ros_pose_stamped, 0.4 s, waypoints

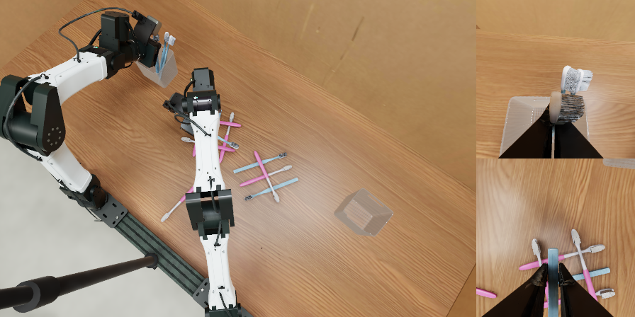R 355 163 87, -8 35 -93, 98 19 -2, 10. L 474 401 135, 74 6 -67, 7 -100 0, 4. Camera 170 -147 946, 21 15 -97, 62 -79 1
right_pose: {position: {x: 0.3552, y: 0.1630, z: 0.0874}, orientation: {x: -0.627, y: -0.757, z: -0.110, w: 0.145}}
right_gripper: {position: 0.0103}
left_pose: {position: {x: 0.4744, y: 0.4014, z: 0.1353}, orientation: {x: -0.912, y: -0.032, z: -0.408, w: 0.016}}
left_gripper: {position: 0.0038}

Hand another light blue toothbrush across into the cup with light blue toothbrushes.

right_pose: {position: {x: 0.3710, y: 0.1293, z: 0.1107}, orientation: {x: -0.795, y: -0.553, z: -0.067, w: 0.241}}
right_gripper: {position: 0.0000}
left_gripper: {position: 0.0000}
